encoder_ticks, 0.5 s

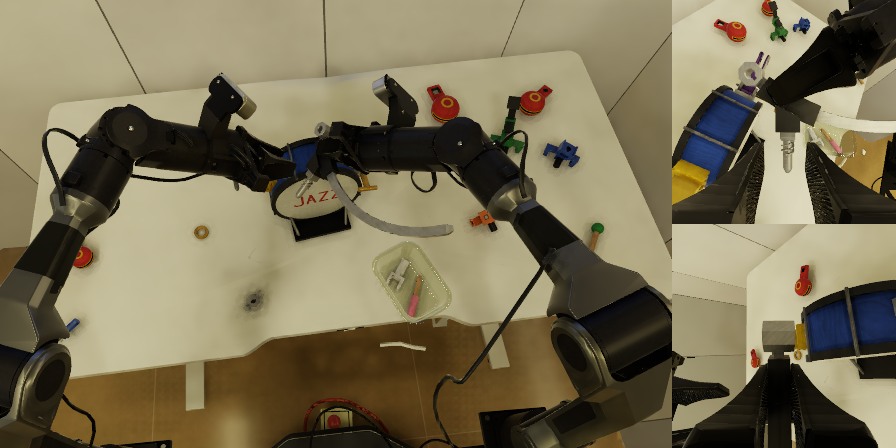R joints 20 100 -82 55 41 -3, 406 -32 254, 41 73 -54, 3 -61 -80, 15. L joints -20 99 -93 -46 62 45, 373 38 280, 20 -75 -63, -82 -48 31, 30. Camera -7 -15 868, 43 -3 -90, -7 -100 -1
2276,3188,1120,2674,2518,2012,15,1826,3174,992,1524,2753,2559,30

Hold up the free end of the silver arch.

2276,3188,1120,2674,2518,2012,0,1828,3174,979,1531,2775,2553,30
